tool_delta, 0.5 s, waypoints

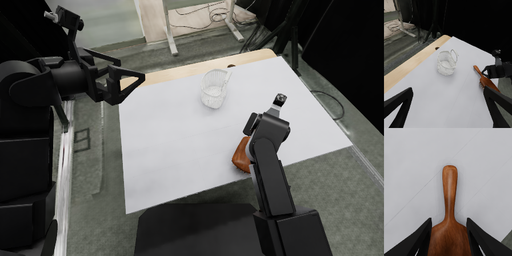R 213 499 264, 23 88 42, 87 1 -50, 46. L -147 259 290, 69 40 61, 71 -19 -67, 99. Base. Camera 572, -2 87 49, 100 2 0

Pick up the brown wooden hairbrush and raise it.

R501500542499498501501 L500500500 B500500500
